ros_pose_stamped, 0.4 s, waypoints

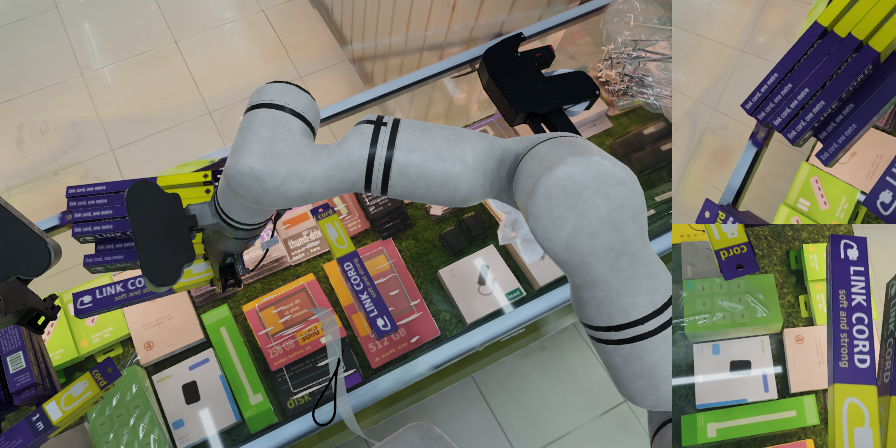R 400 77 77, 16 28 -95, 99 -11 13, 28. L 437 267 132, 43 -4 -90, -82 -44 -37, 30. Camera 118 43 743, 37 -18 -91, -43 -90 0
right_pose: {position: {x: 0.4003, y: 0.0769, z: 0.0772}, orientation: {x: -0.727, y: -0.667, z: -0.155, w: 0.049}}
right_gripper: {position: 0.0284}
left_pose: {position: {x: 0.4371, y: 0.2669, z: 0.1317}, orientation: {x: -0.824, y: 0.522, z: -0.197, w: 0.099}}
left_gripper: {position: 0.0297}

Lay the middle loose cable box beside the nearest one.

right_pose: {position: {x: 0.4010, y: 0.0013, z: 0.0975}, orientation: {x: -0.566, y: -0.815, z: -0.119, w: 0.044}}
right_gripper: {position: 0.0000}
left_pose: {position: {x: 0.4371, y: 0.2671, z: 0.1315}, orientation: {x: -0.824, y: 0.522, z: -0.196, w: 0.099}}
left_gripper: {position: 0.0286}
